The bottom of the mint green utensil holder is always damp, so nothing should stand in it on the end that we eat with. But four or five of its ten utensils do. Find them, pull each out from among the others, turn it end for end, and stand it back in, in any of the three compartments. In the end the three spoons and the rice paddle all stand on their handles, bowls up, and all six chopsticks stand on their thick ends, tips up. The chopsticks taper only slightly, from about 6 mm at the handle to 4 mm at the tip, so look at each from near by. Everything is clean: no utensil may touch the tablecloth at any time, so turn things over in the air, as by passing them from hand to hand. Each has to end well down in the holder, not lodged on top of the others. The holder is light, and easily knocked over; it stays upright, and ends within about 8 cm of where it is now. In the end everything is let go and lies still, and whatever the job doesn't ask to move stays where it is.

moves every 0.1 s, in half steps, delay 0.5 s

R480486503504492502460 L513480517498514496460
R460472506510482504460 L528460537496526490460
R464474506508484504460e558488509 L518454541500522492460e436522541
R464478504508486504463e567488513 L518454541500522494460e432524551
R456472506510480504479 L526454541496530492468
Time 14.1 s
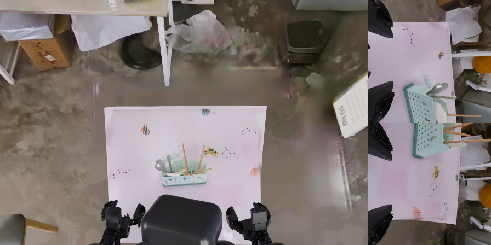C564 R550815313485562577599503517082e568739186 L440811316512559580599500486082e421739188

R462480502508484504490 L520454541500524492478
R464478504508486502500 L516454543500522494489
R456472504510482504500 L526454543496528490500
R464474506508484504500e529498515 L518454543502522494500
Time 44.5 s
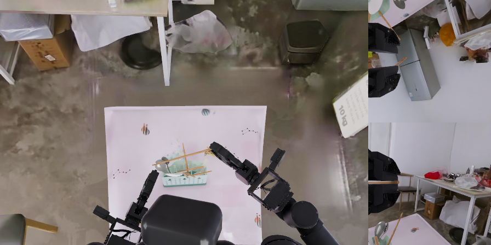C564 R518751346430512571516599499005e611741230 L469759328536497593522403489025e418740190

R502510490494508510496 L502488502497498488500
R502510490495508512496 L500488502497496488500
R502512490495508512496 L498488502497496488500
R500510492494506508496 L498492502498496492500e486502507
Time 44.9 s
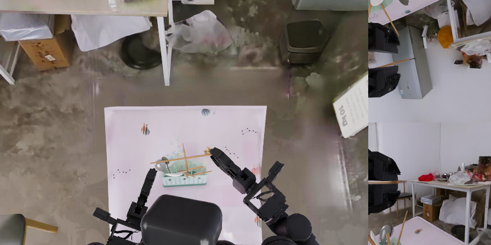C564 R518754343434509575507600493005e606744222 L469757328532497595514401493025e418740189

R500504496 L500496500e484502507
R500500500 L506496500
hold
hold
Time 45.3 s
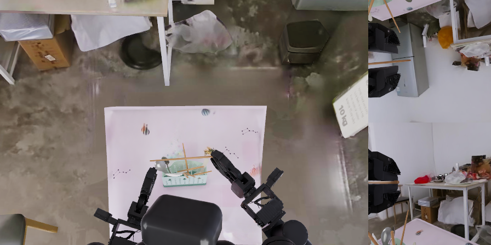C564 R519756341438507578498599490005e603745218 L469755329530496595506400494025e417740190

hold
hold
hold
L503498518
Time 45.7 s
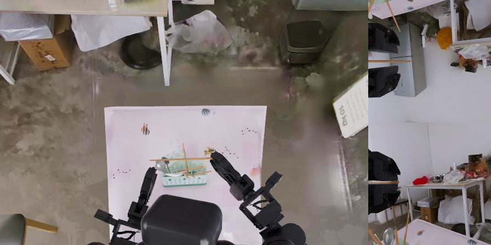C564 R518756341439507579496599488005e601745216 L469754329529497596505400495025e416741191

L505498530
L505496532500502500500
L505498524e489524527
L503496520e489520525
L507500516
L507500514
L505500514
L505500516
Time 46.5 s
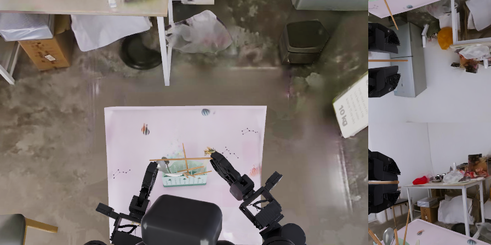C564 R518756341439507579496599488005e601746216 L470754334529497596505400496025e417746194

L505500516
L504500510e491510516
L502500504500500500474e486504511
L502502500500502500474
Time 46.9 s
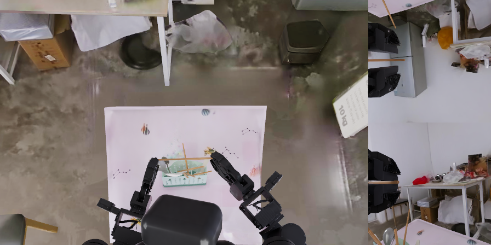C564 R518756341439507579496599488005e601746216 L471753337529497596505400496025e416749198

L502502500500500500482
L500502500
hold
hold
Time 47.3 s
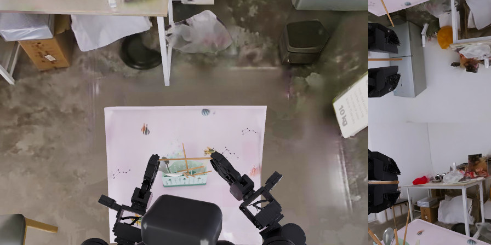C564 R519756341439507579496599488005e601746216 L471753339529497596505400495018e416751200

hold
hold
hold
hold
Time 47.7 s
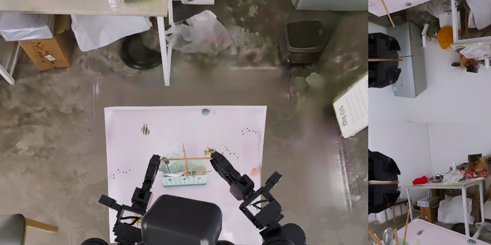C564 R519756341439507579497599488005e601746216 L471753339529497596505400495003e415751201

R500498500500500500518
R500498500500500500518
R500500500500500500515
R500500500500500500507
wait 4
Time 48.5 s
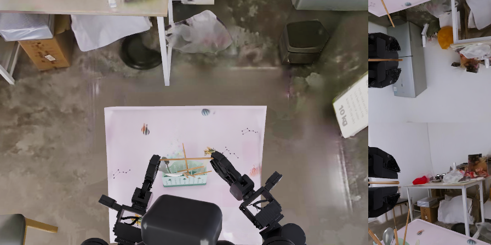C564 R519756341439507579497599488019e601746216 L471754339529497596505400495003e415751201

R530500495
R560502491
R578506491
R550508494
R530518489507498484500 L492498506503506514497
R521524479515494473500 L485496513503512530497
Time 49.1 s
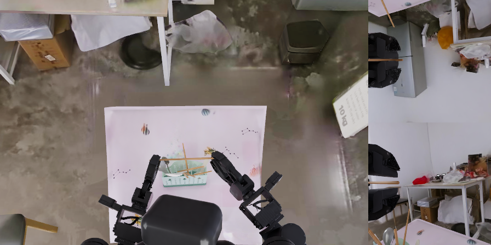C564 R520755340439506579495599488021e602744215 L471754339529497596505400495003e415751201

R511530479517492469500 L477492517506514538497
R493532480517492467500 L479490517508512538497
R485530479517492469500 L479492519508512536497
R481526479517494471500 L479492519506514536497
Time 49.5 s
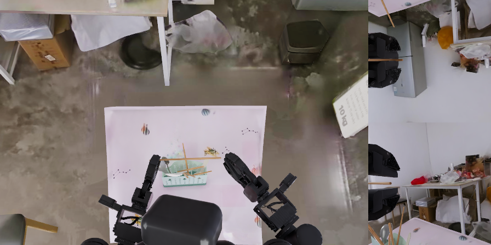C564 R530757339438507579500600491021e606737212 L471754339531498595508400495003e412751202

R481526481517494469500 L481492519506514538497
R479524479517492471500 L485490519508512538497
R481526479517492469500 L491492518508512536497
R479526479517494469500 L495492520506514538497
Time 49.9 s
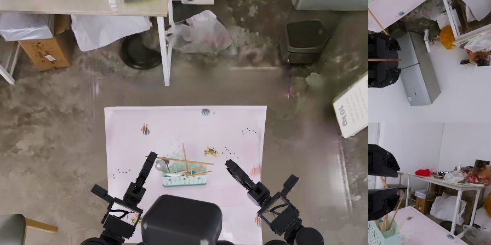C564 R531763335437512576525597505021e607734211 L467753343539504592533406490003e400748208

R479526479517494471500 L503490522506514538497
R479528479515492471500 L509488522508514536497
R481528479517492469500 L519490521508514536497
R481526479517492469500 L525490525508512538497
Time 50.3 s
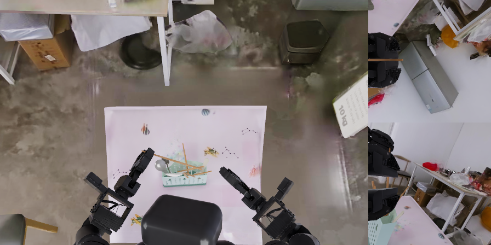C564 R528769331437518575547586519021e605734209 L464753346546512588555418483003e388744217

R479528479515494471500 L537490526508512538497
R479526479517494471500 L547488526506514536497
R479526479517492471500 L551488528506516536497
R479528479515492469500 L551486530508514536497
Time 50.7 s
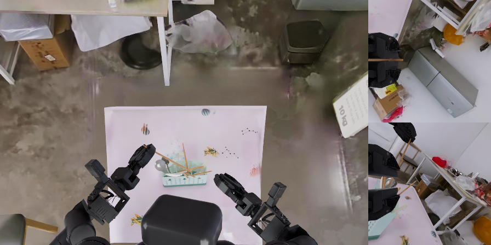C564 R524774328438523575564569533021e604735207 L466752350550522584572436474003e380740230

R479528479515494469500 L551484530510514536497
R477524479517492471500 L553484528507514532497
R483516485509494484500 L533486519505508520497
R489516488505496488500 L529486515505508516497
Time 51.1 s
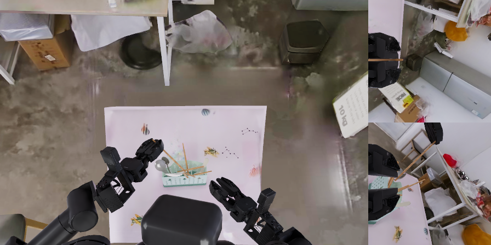C564 R521780324440527575576548544021e603735206 L474752355550533580584458465003e379742248

R491516488509496484500 L525496515503508520497
R489516488507496484500 L527492517505506518497
R490514490505496488500 L523492513505506514497
R494508494504498494500 L514496505500504508497
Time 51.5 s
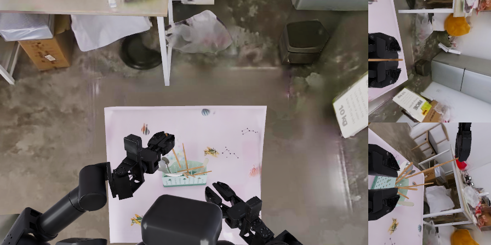C564 R517784321442531576581527551021e602736206 L483750359548541578588478457003e384745267

R494508492504498492500 L504496504
R494512492505498488500
R490512490505496488500
R490512490507496488500
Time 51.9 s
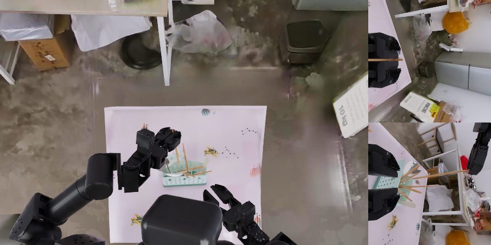C564 R516787319444532576583515555021e602736207 L487750362546545576588490453003e388745276

R492514490507496488500
R494510492502498494500
R498504496
hold
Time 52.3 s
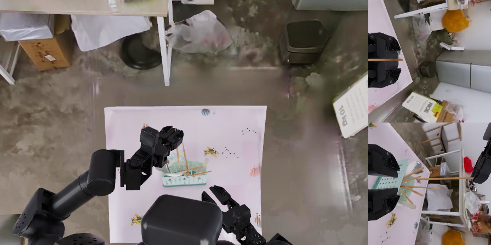C564 R515788318445533577583506556021e602737207 L488749362546546576588491453003e389745279

hold
hold
L496530500
L494558502498500496497
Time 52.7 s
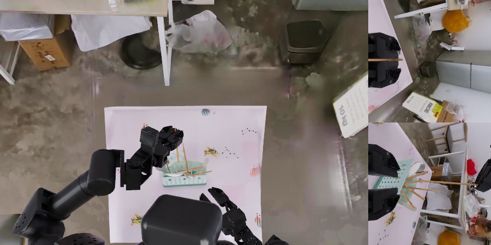C564 R514790317446534577582500557021e602737208 L488749362546546576588491453003e389745279

L494576494
L497574488
L501574484
L501574482
L499546488
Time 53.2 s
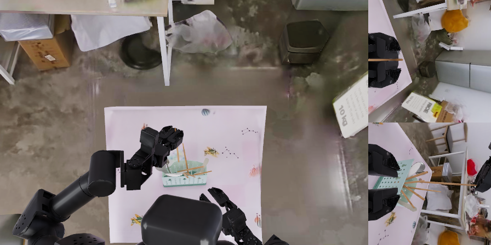C564 R514790317446534577582500557021e603737208 L488754363547545576587490452003e389746276

L500540490
L500538492
L499548488
L500528492
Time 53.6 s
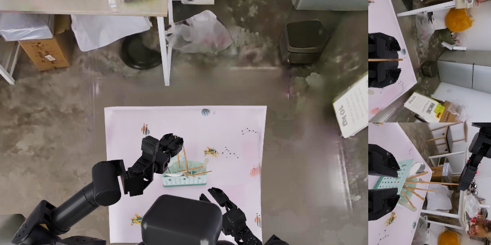C564 R514790317446534577582500557021e603737208 L488768361547545576587489453003e388749269

L500522494
L500522494
L500526494
L500520494
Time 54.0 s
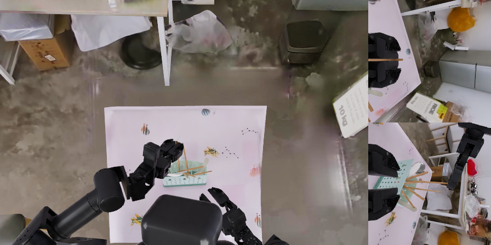C564 R514790317446534577582500557021e603737208 L488775360547545576587489453003e388751265

L500518496
L502516496
L500518494
L502514494
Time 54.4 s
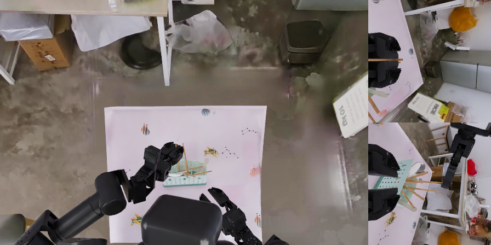C564 R514790317446534577582500557021e603737208 L488779359547546576587489453003e388751263

L500510496
hold
L500500500500500500514
L500500500500500500513
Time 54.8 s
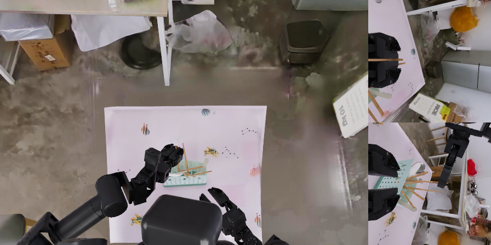C564 R514790317446534577582500557021e603737208 L488782358547545576587489453003e389752262

L500500500500500500511
L500500500500500500505
hold
hold
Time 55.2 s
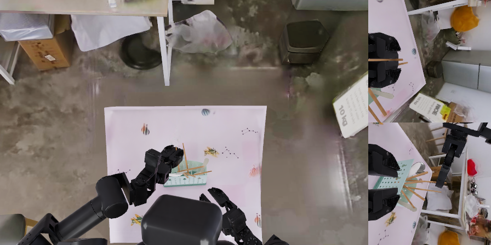C564 R514790317446534577582500557021e603737208 L488783358547546576587489453005e389752261

hold
hold
hold
hold
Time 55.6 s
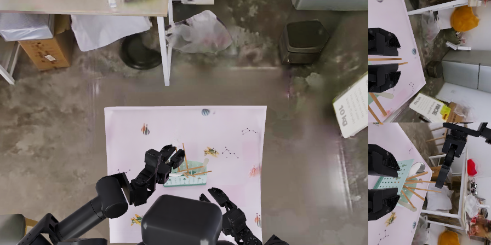C564 R514790317446534577582500557021e603737208 L488783358547546576587489453015e388751260

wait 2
L487486477
L472474453
R503486516496490498500 L467482437500504502500
R508470534492480496500 L469498433502508506500
R512458544500480496500 L477504443502508506500
R510460542500482496500 L481514443500510506500
R510468538496482496500 L481522437502514506500
R512458544498482496500 L479530433502514508500
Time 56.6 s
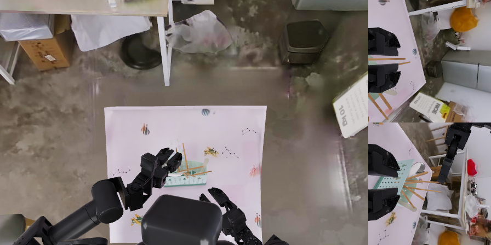C564 R514791316444537574580503559021e604737210 L484779351547545576587489452015e383746256

R512462544496482496500 L479532431500514508500
R512464542498482494500 L483528435500514506500
R512470536500486496500 L486524445500512506500
R509476532500490496500 L488522454500510504500
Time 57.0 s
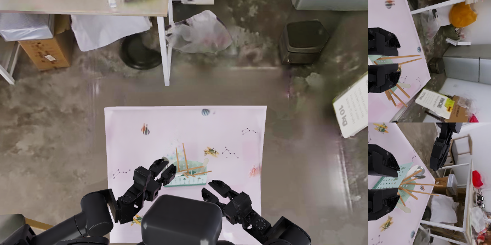C564 R515784323435541564571504570021e611736220 L479781339551545573583494445015e374735250

R507486522500492498500 L493514470500506502500
R507496522500492498500 L495510486
R507508520498492498500 L498504496
R507512520498492498500
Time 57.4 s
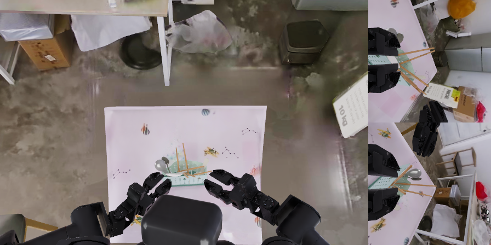C564 R516778330428545553562506578021e615735230 L476786327555547569578499438015e369725247

R505510516498492500500
R505508516498494500500
R503508516498494498500
R503508514498494498500
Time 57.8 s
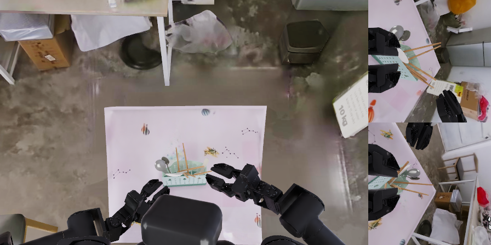C564 R517777333426547548557506582021e617735237 L475788324557547568577500436015e367721247

R503506512
R502504508
hold
hold
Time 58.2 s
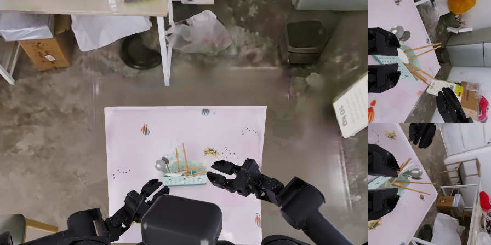C564 R518780336424548543553508585021e617735241 L475788324557547568577500436015e367721247

hold
hold
hold
hold
